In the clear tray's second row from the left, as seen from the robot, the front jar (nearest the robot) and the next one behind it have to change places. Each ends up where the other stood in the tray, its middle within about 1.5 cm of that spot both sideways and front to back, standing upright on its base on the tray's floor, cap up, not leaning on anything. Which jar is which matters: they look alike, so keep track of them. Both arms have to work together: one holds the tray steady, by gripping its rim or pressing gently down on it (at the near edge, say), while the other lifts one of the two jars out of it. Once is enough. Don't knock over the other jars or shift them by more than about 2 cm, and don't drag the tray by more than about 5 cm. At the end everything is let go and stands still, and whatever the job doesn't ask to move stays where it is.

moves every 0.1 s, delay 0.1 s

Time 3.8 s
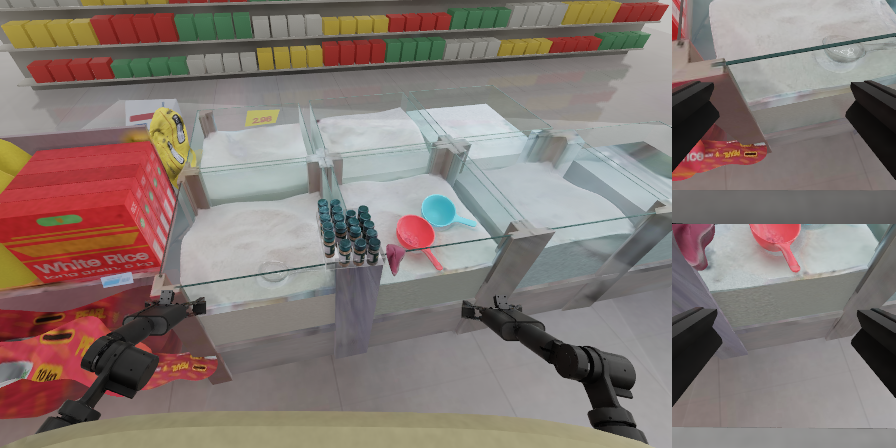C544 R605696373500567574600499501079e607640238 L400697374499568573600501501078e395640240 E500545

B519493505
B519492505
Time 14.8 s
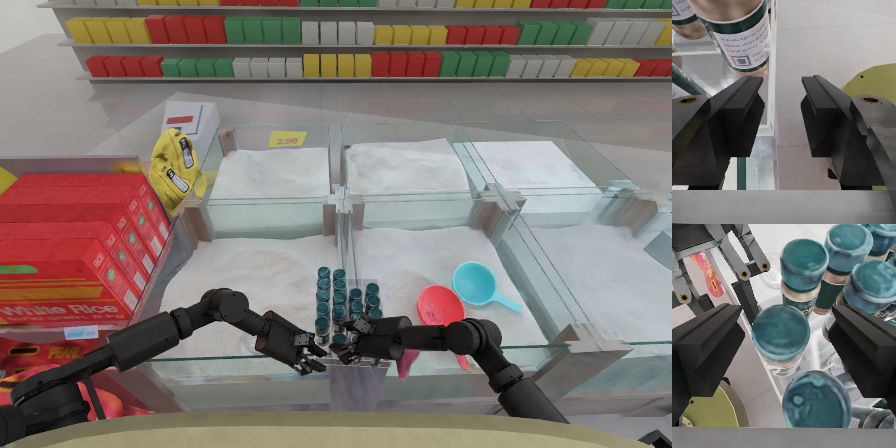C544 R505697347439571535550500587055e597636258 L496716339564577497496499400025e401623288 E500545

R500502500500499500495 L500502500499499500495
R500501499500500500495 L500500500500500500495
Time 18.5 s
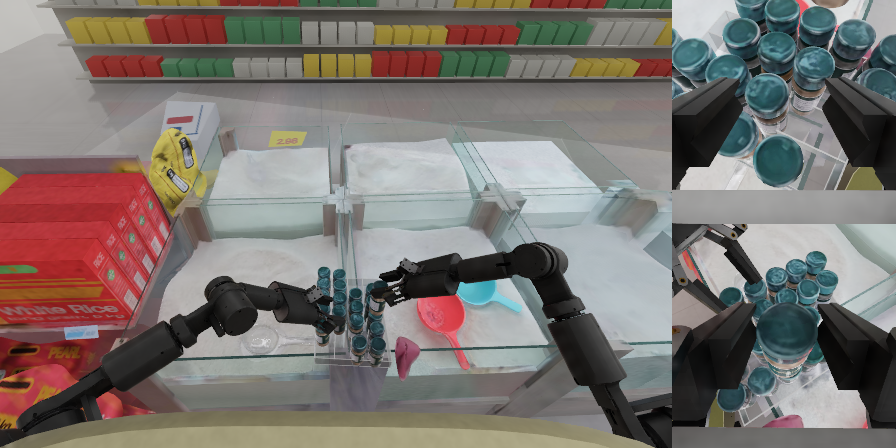C544 R529664365438571534549500587039e610628276 L505690363561572533549499413053e406629280 E500545

L508500513501492499500
L503500506501497500500e504499502
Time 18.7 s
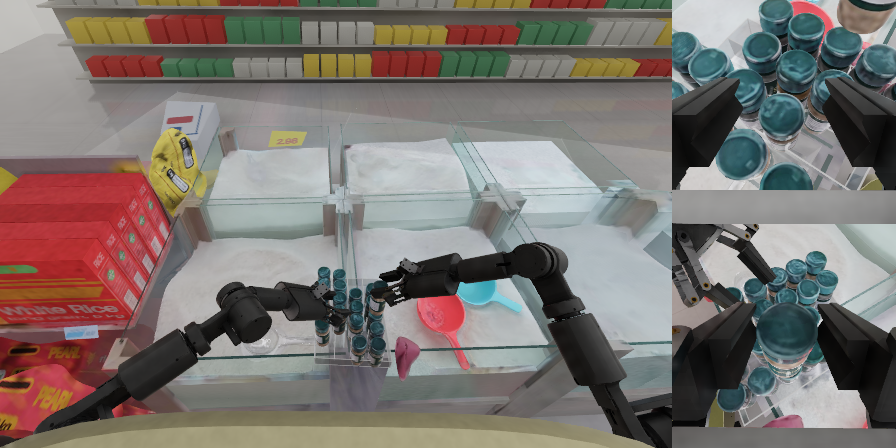C544 R529664365438571534549500587039e610628276 L507690368558571540558499418053e412630278 E500545

L501500502e497499503
hold
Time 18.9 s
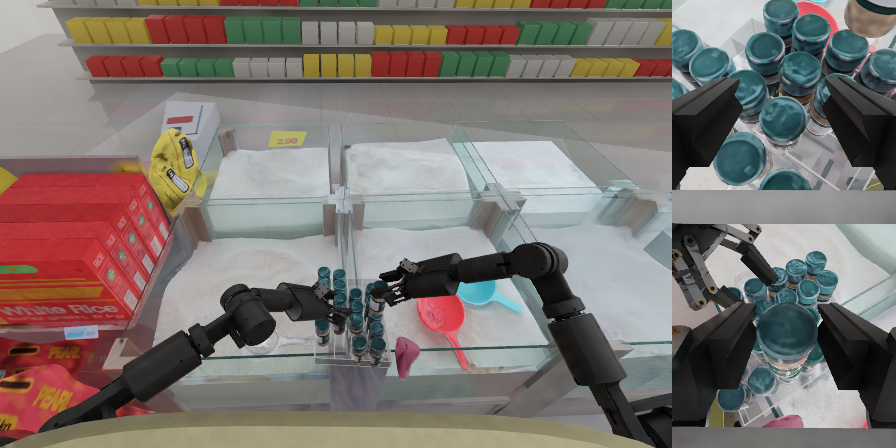C544 R529664365438571534549500587039e610628276 L508691368558571541559499419053e412630278 E500545

hold
hold
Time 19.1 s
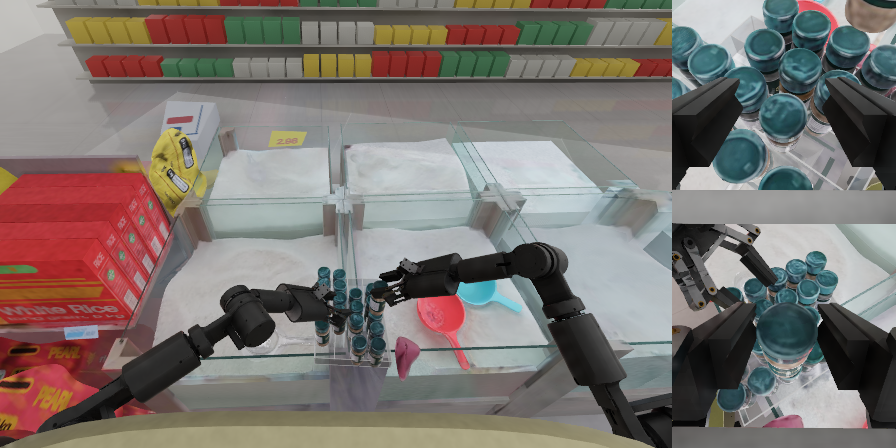C544 R529664365438571534549500587039e610628276 L507691368558571541558499419053e412630278 E500545

hold
L500503500
L501507500
L501512500
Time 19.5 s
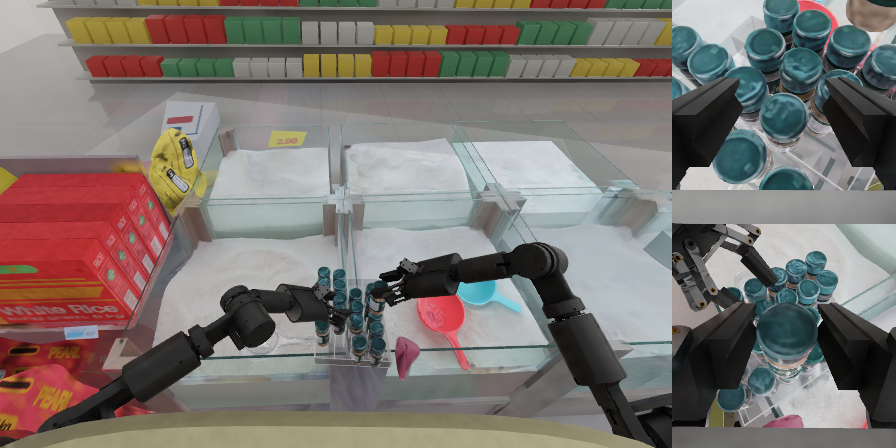C544 R529664365438571534549500587039e610628276 L507692368558571541558499419053e412630278 E500545

L500514500
L500512500e494497506
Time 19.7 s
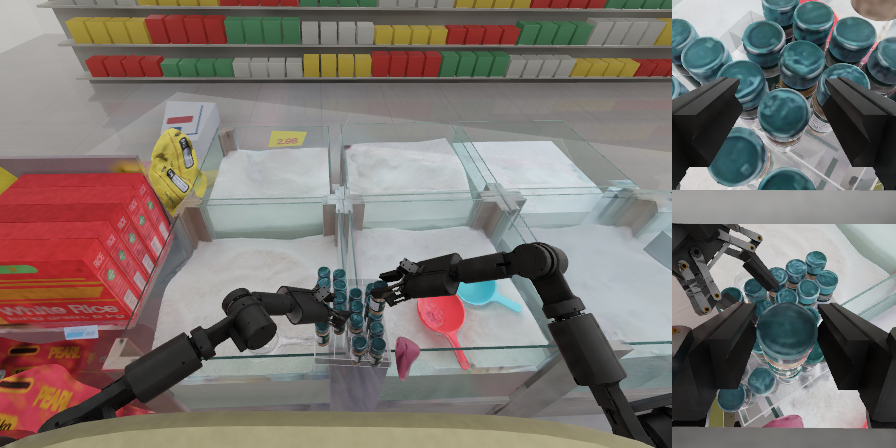C544 R529664365438571534549500587039e610628276 L507695368557571541558500419053e412629278 E500545

L500509500e493497507
L499504501500500500495
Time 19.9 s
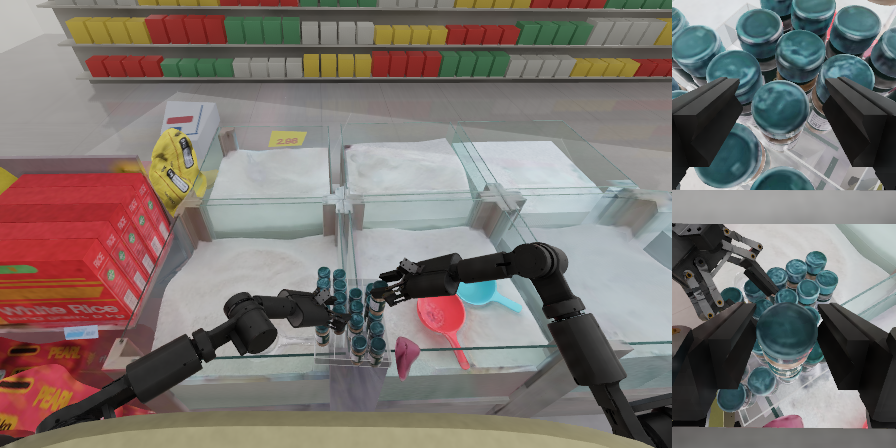C544 R529664365438571534549500587039e610628276 L508697367558571541558499419053e411629279 E500545

L500501500500500500495
L500501500500500500495
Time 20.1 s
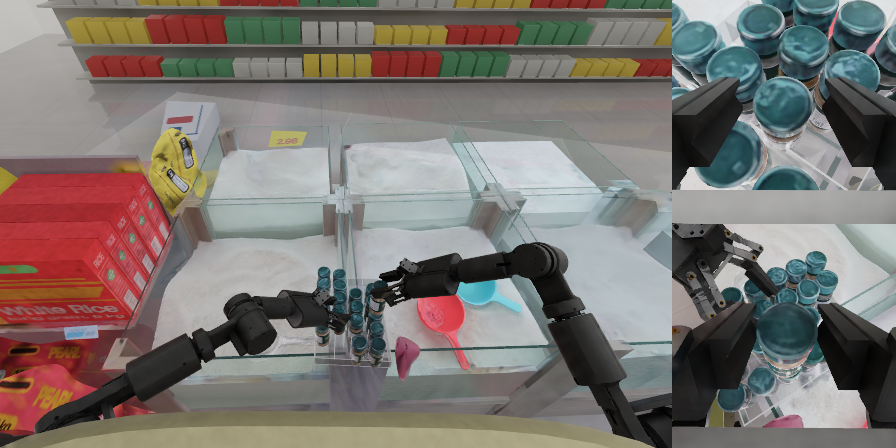C544 R529664365438571534549500587039e610628276 L508698368558571541558499419049e411629279 E500545

L500501500500500500490
L500500500500500500490
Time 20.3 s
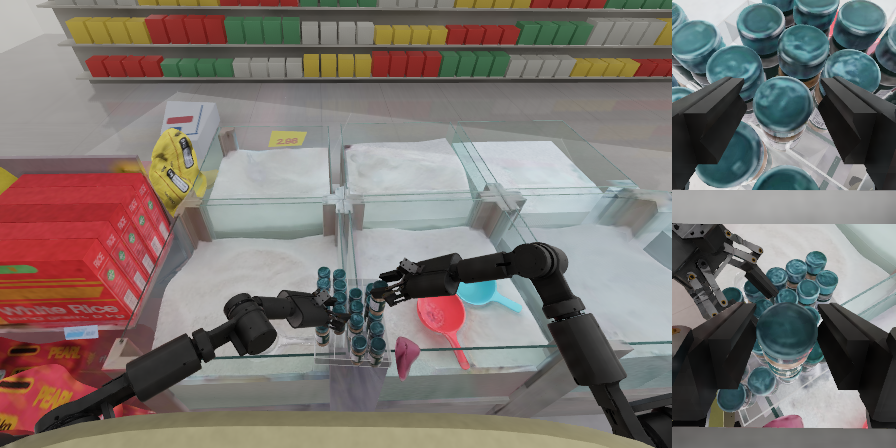C544 R529664365438571534549500587039e610628276 L508698368558571541558499419047e411629279 E500545

L500500500500500500490
L500500500500500500490
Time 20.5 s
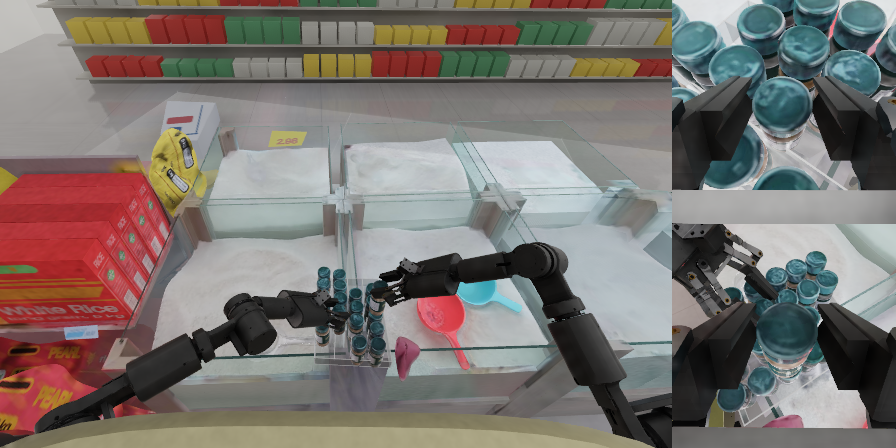C544 R529664365438571534549500587039e610628276 L508698368558571541558499419039e411629279 E500545

L500500500500500500495
L500496500500500500495
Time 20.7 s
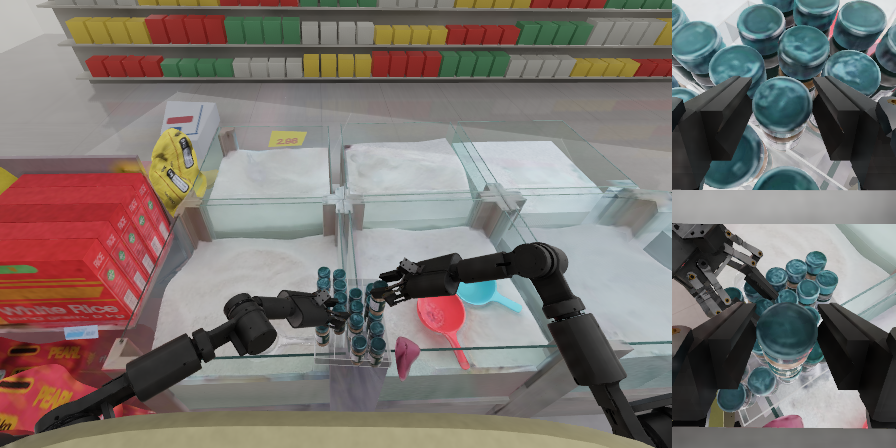C544 R529664365438571534549500587039e610628276 L508698368558571541558499419039e411629279 E500545

L500492500500500500495
L500489494500500500505
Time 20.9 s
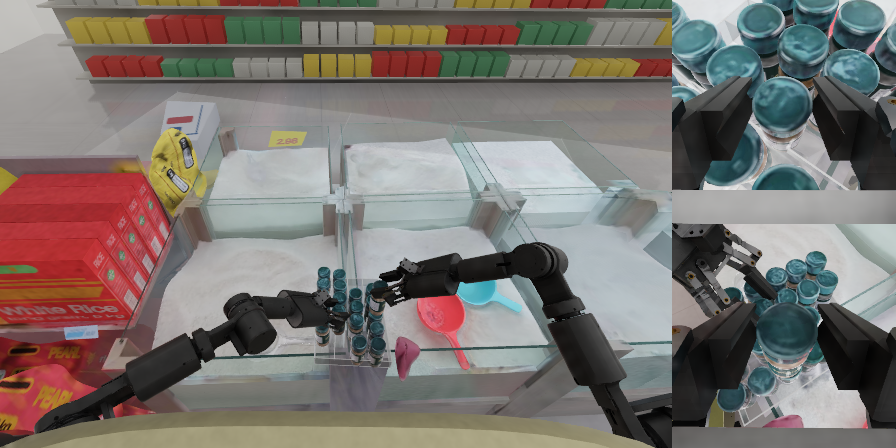C544 R529664365438571534549500587039e610628276 L507697367557571540559499419039e410629279 E500545

L500488489
L500494477
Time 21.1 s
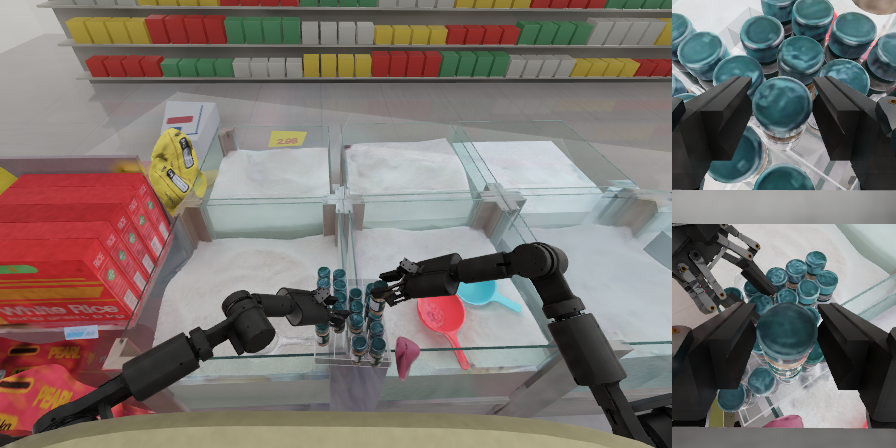C544 R529664365438571534549500587039e610628276 L508692367558570541559500419039e409630278 E500545

L500500467
L500503464e492513474
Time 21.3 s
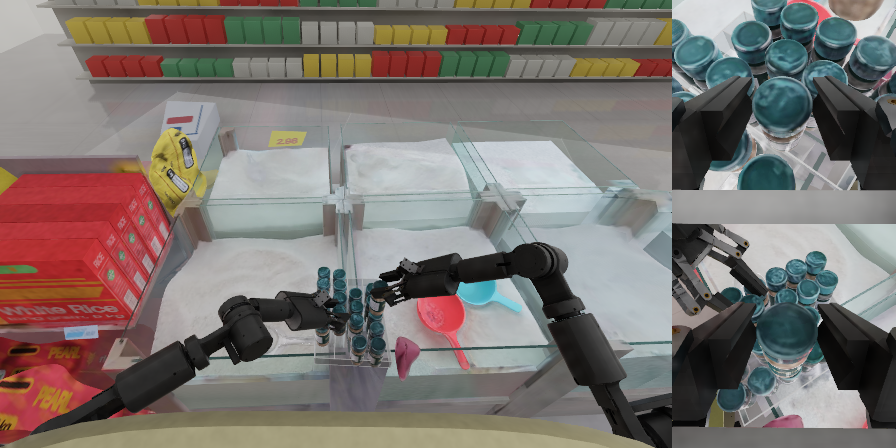C544 R529664365438571534549500587039e610628276 L508692362558571541559500419039e408632275 E500545

L500503466
L499508476
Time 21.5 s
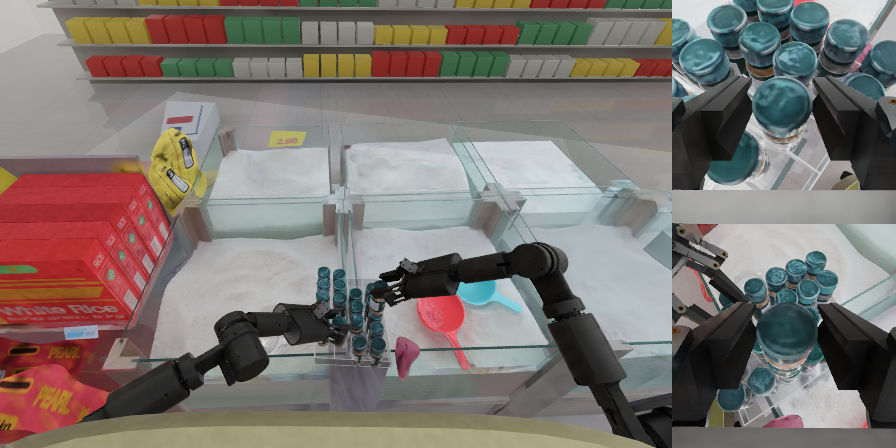C544 R529664365438571534549500587039e610628276 L508693354557571541559499419039e407634269 E500545

L500512486
L500510494
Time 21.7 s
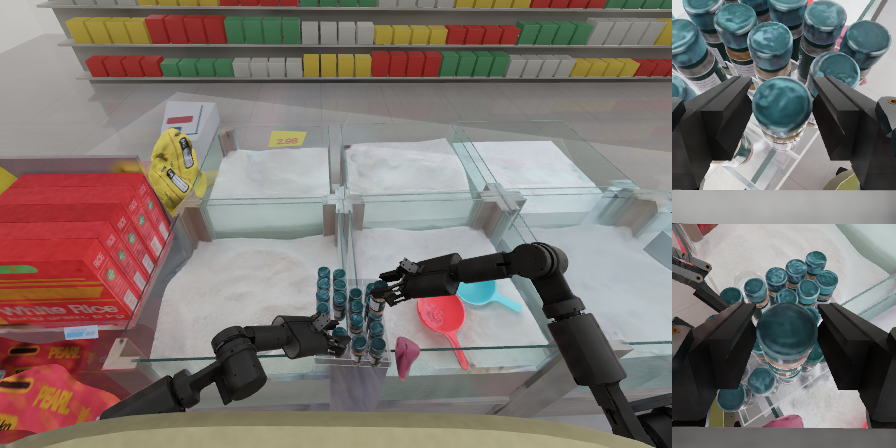C544 R529664365438571534549500587039e610628276 L507697348557571540558499419039e406636264 E500545

L500507498
L500504499500500500516
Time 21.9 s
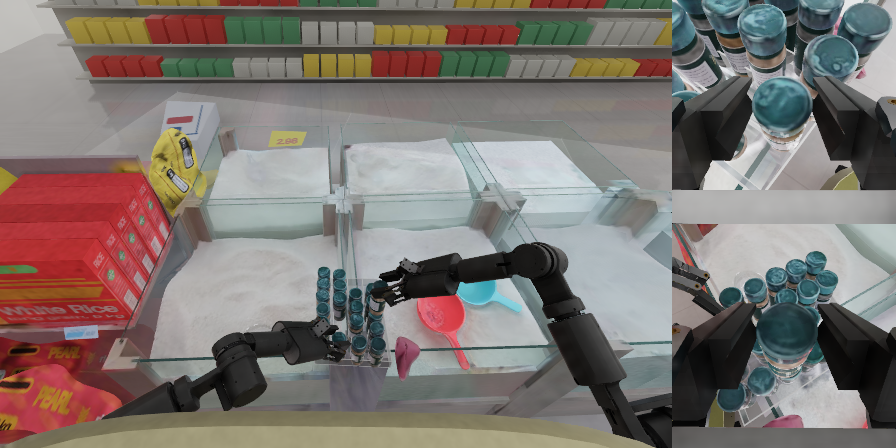C544 R529664365438571534549500587039e610628276 L508698347557571540558499419039e406637264 E500545

L500501500500500500516
L500500500500500500513
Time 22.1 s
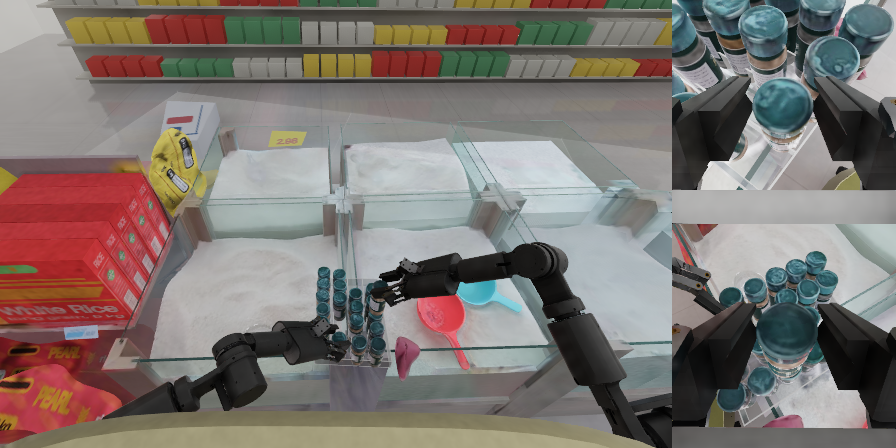C544 R529664365438571534549500587039e610628276 L508698348558571541558499419045e406637264 E500545

L500500500500500500505
hold
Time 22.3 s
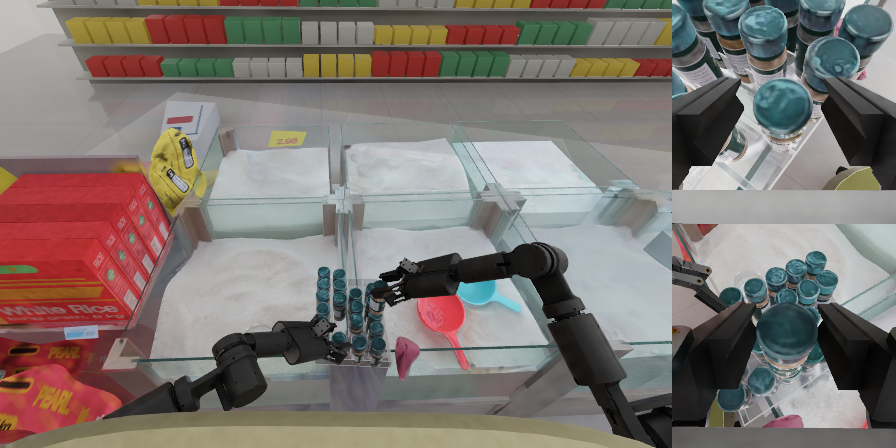C544 R529664365438571534549500587039e610628276 L508698348558571541558499419052e406637264 E500545

hold
L499495500
L500489500
